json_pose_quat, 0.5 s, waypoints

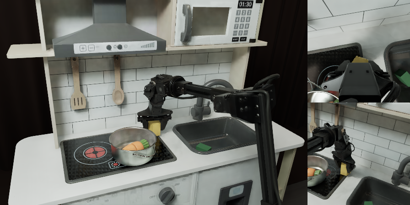R 415 44 94, 32 -8 -94, -23 -97 1, 37. Camera -212 340 457, 84 -39 -39, -41 -91 3
{"arm": {"position": [0.415, 0.044, 0.094], "rotation": [0.022, 0.979, -0.112, 0.167], "gripper": 0.037}}

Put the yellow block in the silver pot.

{"arm": {"position": [0.418, 0.043, 0.131], "rotation": [0.022, 0.977, -0.110, 0.179], "gripper": 0.000}}
